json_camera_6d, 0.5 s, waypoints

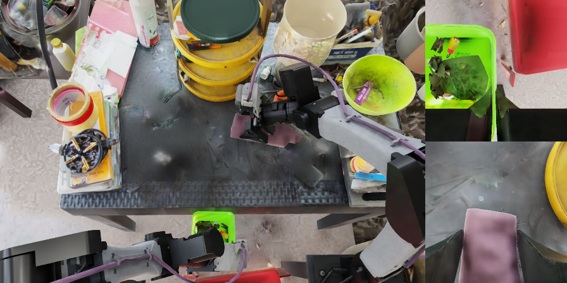R 82 -45 816, -81 9 58, 12 -94 31, 62. L -9 305 816, 55 33 77, 0 92 -40, 1. Camera 815, 1 -35 -94
{"right": {"position": [0.082, -0.045, 0.816], "rotation": [-0.576, -0.322, -0.751, 0.118, -0.942, 0.313], "gripper": 0.062}, "left": {"position": [-0.009, 0.305, 0.816], "rotation": [0.837, -0.218, -0.502, 0.001, 0.918, -0.397], "gripper": 0.001}}

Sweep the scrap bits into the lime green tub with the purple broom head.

{"right": {"position": [0.083, -0.032, 0.852], "rotation": [-0.574, -0.379, -0.726, 0.119, -0.915, 0.385], "gripper": 0.023}, "left": {"position": [-0.009, 0.303, 0.760], "rotation": [0.835, -0.215, -0.506, 0.009, 0.926, -0.378], "gripper": 0.000}}
